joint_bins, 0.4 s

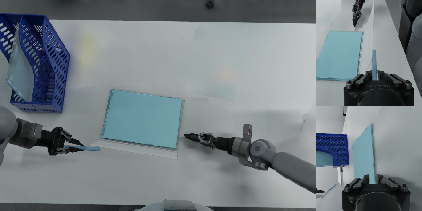R joints -31 30 -59 96 124 -19 -20, 349 -59 29, 26 88 -39, -11 -37 -92, 19. L joints 142 -14 -91 -110 -29 -2 77, 267 316 180, -5 -62 -78, -100 8 0, 15. Camera 94 48 1249, 30 1 -96, 3 -100 0

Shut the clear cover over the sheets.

128 128 128 128 128 128 128 49 126 160 132 148 113 138 114 0
